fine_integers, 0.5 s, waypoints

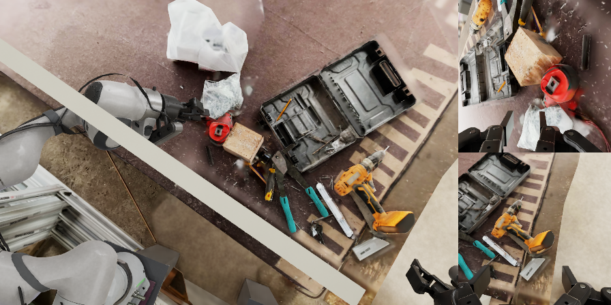R 349 -462 388, 48 1 -88, 0 -100 -1, 88. L 543 189 152, 30 -61 -73, -44 59 -68, 35. Camera 292 2 1257, 16 6 -99, 36 -93 0
34893,-46200,38790,-30358,114,-7706,8780,54274,18903,15152,-8267,26914,-11028,3469

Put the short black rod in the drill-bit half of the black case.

34894,-46198,38790,-30358,114,-7706,8840,43150,11720,6199,-6897,30174,-3187,3442
